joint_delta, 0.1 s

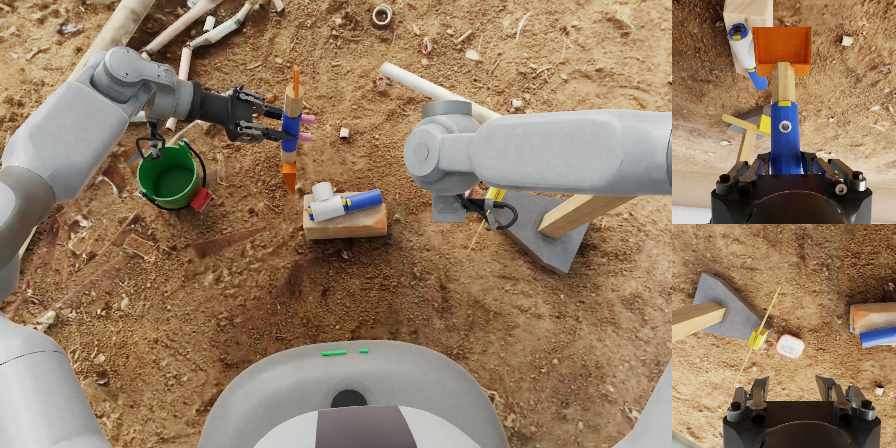R joints 60 69 -114 107 -9 6 -54, 466 -178 355, 24 -24 -94, 5 97 -23, 53. L joints -15 -55 82 -47 110 15 -64, 575 97 315, -2 -84 -54, 99 4 -10, 32. Camera 148 25 1255, 26 0 -97, -2 -100 0

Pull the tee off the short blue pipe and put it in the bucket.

R469495512470534469508501 L508451494547491490498468
